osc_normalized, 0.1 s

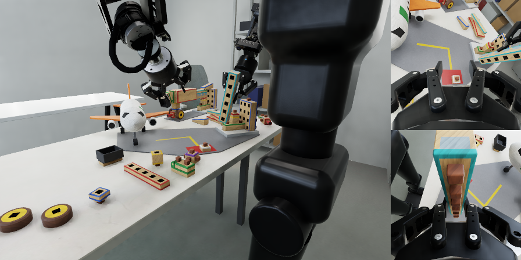R 279 -98 173, 9 59 -80, 95 19 24, 32. L 330 132 211, 37 -73 -58, -59 -67 46, 51. Camera -131 587 296, 62 -73 -29, -77 -64 0

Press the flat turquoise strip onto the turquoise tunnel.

[0.052, 0.044, -0.005, 0.041, -0.012, -0.009, 0.99, -0.001, -0.007, -0.008, 0.032, -0.030, -0.037, -0.17]
